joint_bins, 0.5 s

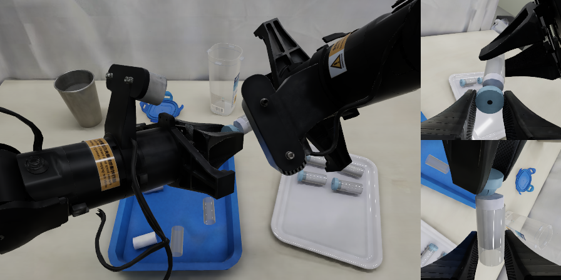R joints 38 76 -64 -5 45 -85, 286 -84 270, 51 35 -79, 63 47 62, 22. L joints -51 79 -37 10 -21 -29, 248 -31 264, 56 -78 -29, -70 -63 33, 24. Camera 19 -16 506, 68 0 -73, 1 -100 1

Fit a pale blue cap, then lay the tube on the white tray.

128 128 128 128 128 128 0 130 130 124 135 132 124 0
